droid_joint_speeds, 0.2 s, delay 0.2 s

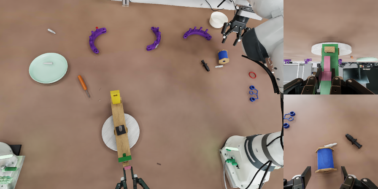R joints 27 67 -60 -67 46 71 163, 578 -587 96, -58 13 -81, 21 98 0, 64. L joints 27 -55 -139 -97 20 100 48, -56 -5 98, 91 14 -39, -15 99 -1, 23. Camera -3 7 706, 38 -11 -92, -4 -99 10

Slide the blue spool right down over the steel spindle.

[0.00, 0.00, 0.00, 0.00, 0.00, 0.00, 0.00, 0.28, -0.02, -0.02, 0.03, 0.00, -0.03, 0.01, 0.02, 0.99]
